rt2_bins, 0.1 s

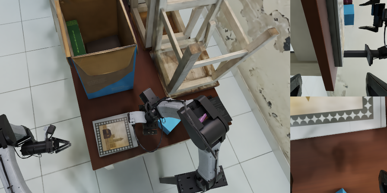R 299 -128 106, 0 27 -96, 100 -2 -1, 98. L 276 250 29, 0 -99 -14, -7 -14 99, 76. Camera 61 5 1075, 36 -16 -92, -19 -98 10

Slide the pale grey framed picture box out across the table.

0 128 129 124 128 129 130 0 128 128 128 128 128 128 58
